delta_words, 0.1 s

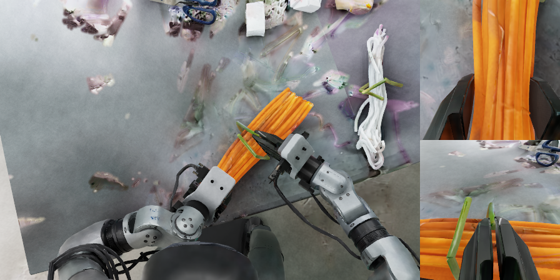R 92 795 140, -78 24 58, 61 2 80, 3. L 16 832 51, 40 74 54, 79 1 -61, 42. Camera 853, 0 99 16, 100 0 0

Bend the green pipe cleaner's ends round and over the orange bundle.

R near 3 ccw 1 open 15 L right 0 tipaway 0 close 42
